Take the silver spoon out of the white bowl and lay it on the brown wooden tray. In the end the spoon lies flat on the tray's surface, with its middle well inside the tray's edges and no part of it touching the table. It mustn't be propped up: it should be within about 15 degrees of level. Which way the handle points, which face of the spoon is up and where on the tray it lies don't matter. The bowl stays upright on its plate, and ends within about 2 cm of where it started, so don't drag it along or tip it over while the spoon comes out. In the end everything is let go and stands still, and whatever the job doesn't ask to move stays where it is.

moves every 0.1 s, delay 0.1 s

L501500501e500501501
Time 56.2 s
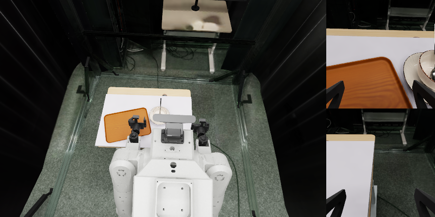C561 R576826404503539592600500497089e568813246 L457825409506536593600497495089e456813250

L505501506500500499500e499503506
L512501512500501497500e497505512
L518500518500502496500e495508519
L521500523500503496500e493510524
L525501526500503496500e491511528
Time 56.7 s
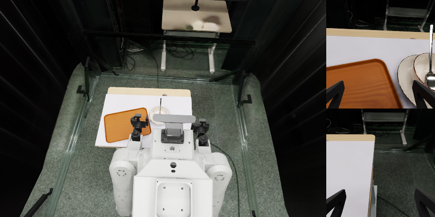C561 R576826404503539592600500497089e568813246 L463825413508536593600494494089e455815254

L528501528499503496500e490511532
L531501529499504497500e490511535
L531499530499504497500e490510537
L531499529498504497500e489509538
L530500528498504498500e489508538
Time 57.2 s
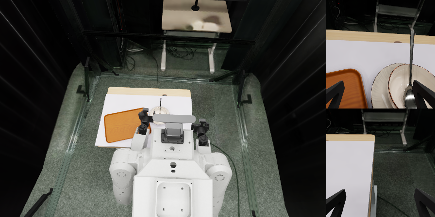C561 R576826404503539592600500497089e568813246 L479826424515538591599488488089e451820269

L527500526498504500500e489506537
L524500524498504500500e490504534
L522500521498504500500e491503531
L518500518498503501500e492502528
L514501514499502501500e493501523
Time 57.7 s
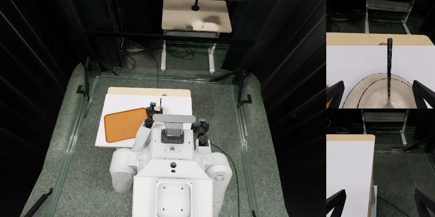C561 R576826404503539592600500497089e568813246 L493827434522543588598487482089e447822285

L510500511499502501500e494500517
L505501508e497500511
L502500504e499500505
L500500502
hold
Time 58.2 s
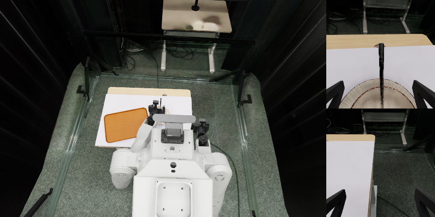C561 R576826404503539592600500497089e568813246 L497827438523544587597489480089e445823291

hold
hold
L504506511500500499474
L506509520500500499474
L507508523500499499488
L506501515
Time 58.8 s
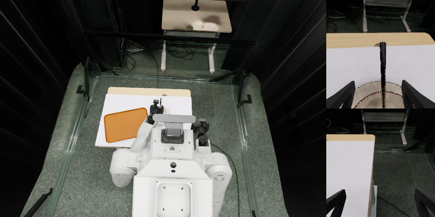C561 R576826404503539592600500497089e568813246 L497831442522545586597489481062e446823294

L506501511500500499468
L505503511500500500468
L504505511500500500482
L504502510
L503500509
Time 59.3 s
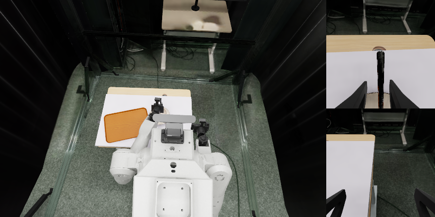C561 R576826404503539592600500497089e568813246 L499833447522545586597488481030e449823300

L503502508
L504501507
L504501507
L503501505
L502499503500500499470
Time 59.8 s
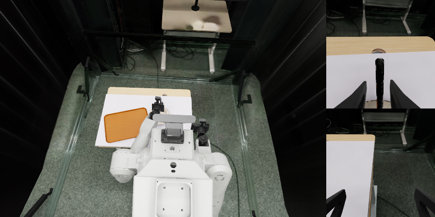C561 R576826404503539592600500497089e568813246 L500834451522545587597488481030e450823303

L502499501500500500470
L502499501500500500485
L501499501501500500493
L501498501501500500493
L501499500500500500493
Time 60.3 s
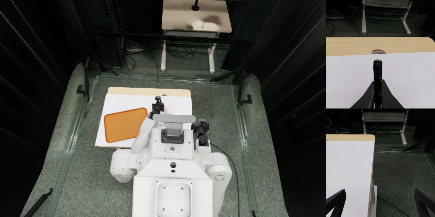C561 R576826404503539592600500497089e568813246 L501834451522545587597488481008e450823304

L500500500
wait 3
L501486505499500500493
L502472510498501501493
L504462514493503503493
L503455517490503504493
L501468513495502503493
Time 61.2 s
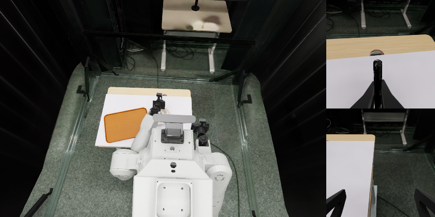C561 R576826404503539592600500497089e568813246 L502827453522554581597491479008e452822309

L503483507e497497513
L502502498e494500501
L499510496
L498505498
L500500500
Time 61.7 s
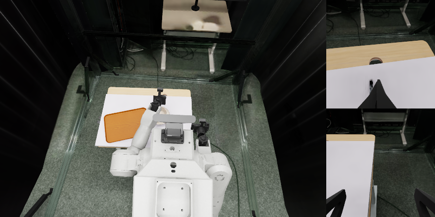C561 R576826404503539592600500497089e568813246 L503819457523555580597491478000e453821316

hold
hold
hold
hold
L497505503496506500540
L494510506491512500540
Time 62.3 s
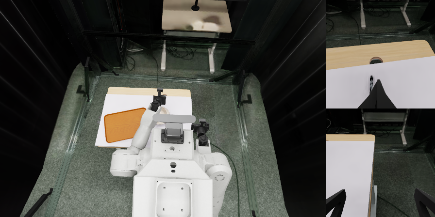C561 R576826404503539592600500497089e568813246 L504820456525556579597491476005e451821318

L487512509488510502540
L485509510487506503540e427471548
L492511506484506503540e422461555
L489514506481504504531e425453560
L484514507478500504514e434447562
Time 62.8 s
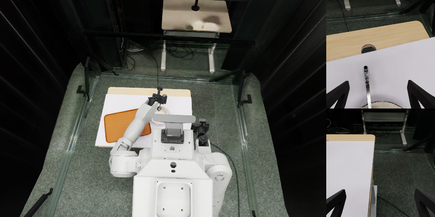C561 R576826404503539592600500497089e568813246 L504826457535570562593485466081e433813332

L480513508477497505500e447447561
L481512508476494505500e463452556
L484511507475492504500e478458551
L486509506476490504500e493468543
L489507507478489504500e490460546
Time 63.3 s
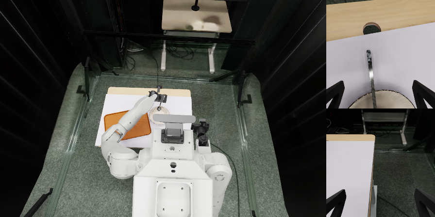C561 R576826404503539592600500497089e568813246 L501833457529587540595480475089e419799351

L495505506485492503500e484457542
L496505505490494502500e484461534
L489504508493494503500e486467526
L487502510495495503500e490474520
L492500508497496502500
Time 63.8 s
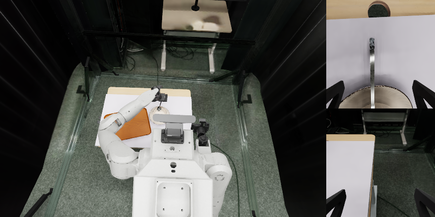C561 R576826404503539592600500497089e568813246 L501838456522595522597480488089e415785364

L497500505498498501500
L499500502
Le496493504
Le496494503
L500498502
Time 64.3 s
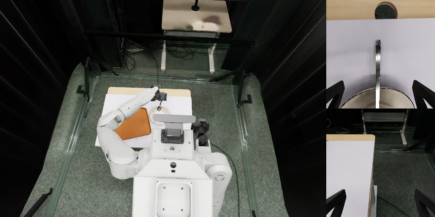C561 R576826404503539592600500497089e568813246 L500839457520596520598481491089e414781368

L498497504
L499500501
L500502499
L500502499
hold
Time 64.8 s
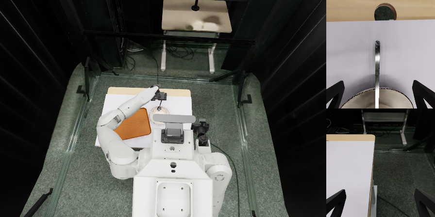C561 R576826404503539592600500497089e568813246 L499838458520596520598481491089e414780369

hold
hold
L502513502501499500461
L503523503501499500461
L502527502500500500476e503495506
L507518497e499488509
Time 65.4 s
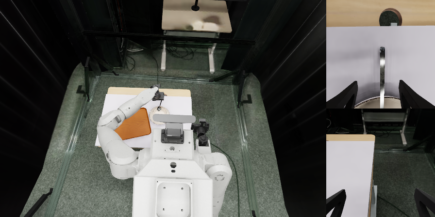C561 R576826404503539592600500497089e568813246 L499843460520595522598481493051e415780369

L503509502500500500481
L502500511502499499479
L502505508501499500490
L504509502e502491508
L507510498e501489509
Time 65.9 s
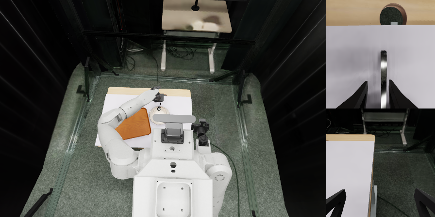C561 R576826404503539592600500497089e568813246 L499850461520596522598481493028e416778371

L504505502
L502499508
L503502505
L505505501
L505503499500501500472e501495504
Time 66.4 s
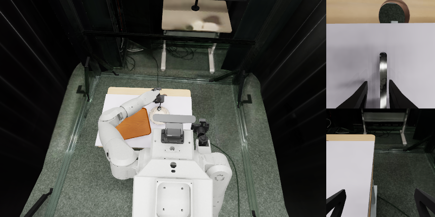C561 R576826404503539592600500497089e568813246 L500853461520596521598481493028e417776373

L504502499500501500472e499495504
L501499500500500500487
L500498501500500500493
L502500499500500499493
L502500499500500499493
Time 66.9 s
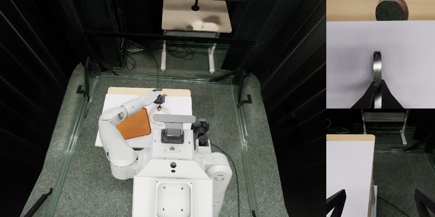C561 R576826404503539592600500497089e568813246 L502854461520596522598481492008e417775374

hold
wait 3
L500491500
L500482500
L499470500
L500460502
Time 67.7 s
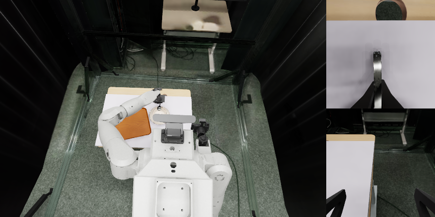C561 R576826404503539592600500497089e568813246 L501851460520596521598481493008e416774374

L501471503
L500488503
hold
L499505497
L499503498
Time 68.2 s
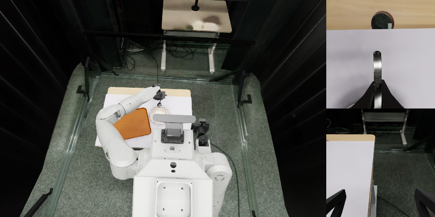C561 R576826404503539592600500497089e568813246 L502841462521595522598480493008e414771375

hold
hold
hold
L489500491504500500493
L477500482508500500493
L467502474508500500493
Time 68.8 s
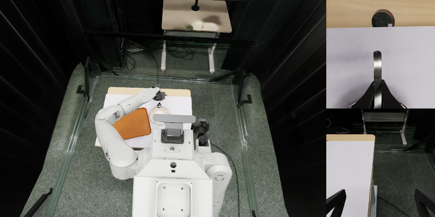C561 R576826404503539592600500497089e568813246 L501840460522594526598480491008e411771374

L474506482504500500493
L477504484505500500493
L479500481508500499493
L476498474508500498493
L477503483504499500493e476491482
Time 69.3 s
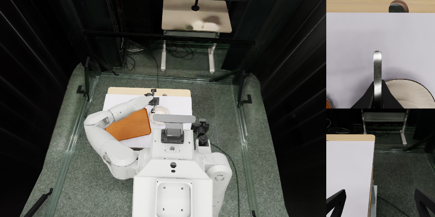C561 R576826404503539592600500497089e568813246 L489841450524590537597479488008e395770363

L475504485505499500493e477490482
L476499484508500499493
L474495478509501499493
L477501484505499501493
L477506482504499500493
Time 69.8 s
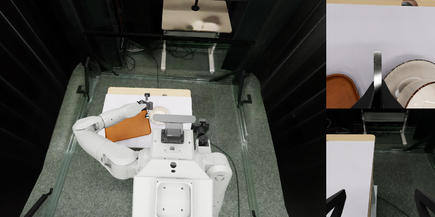C561 R576826404503539592600500497089e568813246 L476841442524585547597480486008e382765351

L479503480507500498493
L474503474509501499493
L476506482504499501493
L478507482504499500493
L480505481507500498493
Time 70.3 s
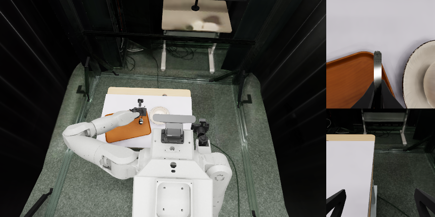C561 R576826404503539592600500497089e568813246 L465844433525579556597481485008e372761339

L476505478509501499493
L476509482504499501493
L483513485502499500493
L489512490503500499493
L491511492503501500493
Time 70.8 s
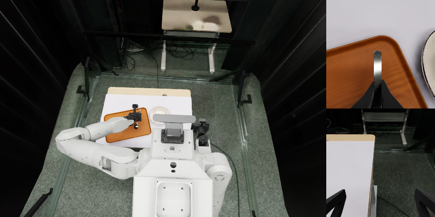C561 R576826404503539592600500497089e568813246 L456847426526573563596480482008e366758330

L491511492502500500493
L491510493e498503490
L492508495501500500493
L494508494
L495507495501500500493
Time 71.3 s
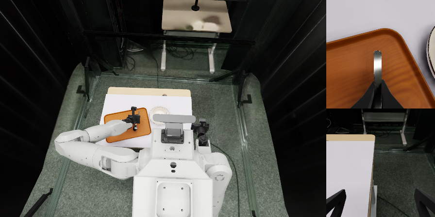C561 R576826404503539592600500497089e568813246 L453850423528570565596480481008e365759327

L497506499
L498507500
L499507500
L501504500
L503502500
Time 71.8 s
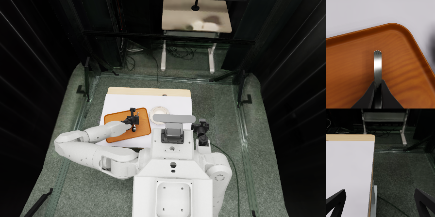C561 R576826404503539592600500497089e568813246 L451853422527570566596481481008e365759326

L502501500
hold
hold
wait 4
L500500500500500500517
L500500500500500500517
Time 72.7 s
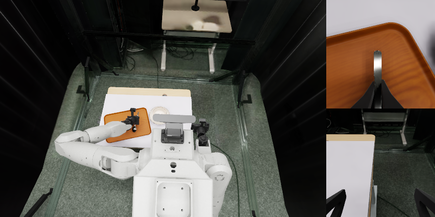C561 R576826404503539592600500497089e568813246 L451853422528570566596480481009e365759326

L500500500500500500514
hold
hold
hold
hold
L498483495500500500522
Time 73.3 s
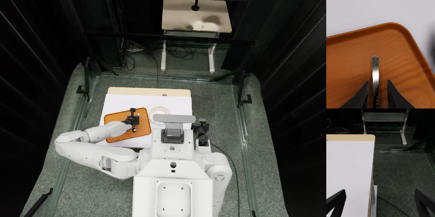C561 R576826404503539592600500497089e568813246 L451853422528570566596480481023e365758325

L496466490500500500522
L493450484500500500526
L489441486501499500516
L491461493501499501508
L495486498
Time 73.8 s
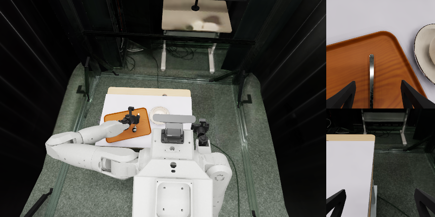C561 R576826404503539592600500497089e568813246 L450836417528569567596480480059e360750320

hold
L502502498
hold
hold
hold
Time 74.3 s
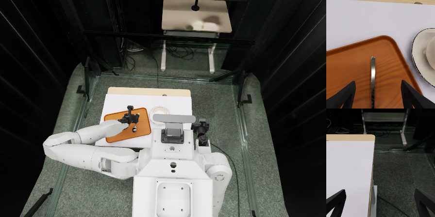C561 R576826404503539592600500497089e568813246 L449833417527569567596481481059e359747319

hold
hold
hold
hold
hold
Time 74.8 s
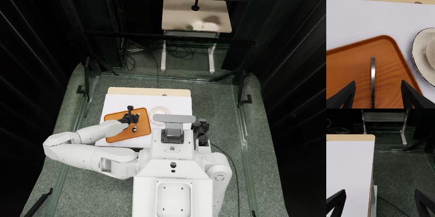C561 R576826404503539592600500497089e568813246 L449833417527569567596481481059e359747319

hold
hold
hold
hold
hold
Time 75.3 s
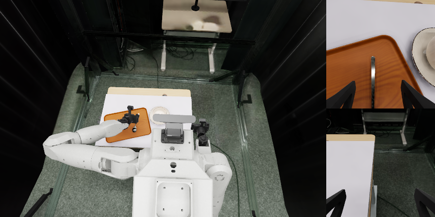C561 R576826404503539592600500497089e568813246 L449834417527569567596481481059e359747319

done
